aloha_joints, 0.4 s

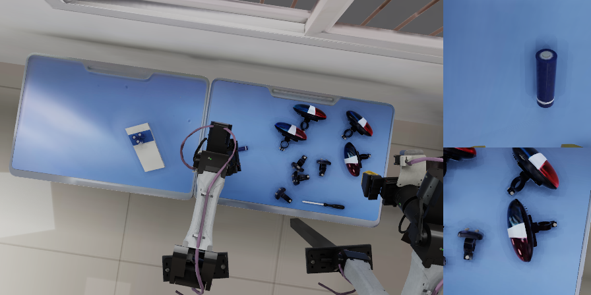R joints -12 77 98 -82 -5 -10, 279 -276 305, 48 -2 -87, -2 -100 1, 94. L joints -14 106 78 -54 19 -110, 347 89 80, 6 -35 -94, 100 8 3, 33. Camera 333 132 1217, 4 -1 -100, -5 -100 0
[-0.244, 1.851, 1.370, -0.947, 0.328, -1.915, 0.35, -0.217, 1.344, 1.712, -1.438, -0.085, -0.179, 1.00]

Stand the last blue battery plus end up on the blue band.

[-0.246, 1.875, 1.333, -0.862, 0.377, -1.968, 0.37, -0.217, 1.344, 1.712, -1.438, -0.085, -0.179, 1.00]
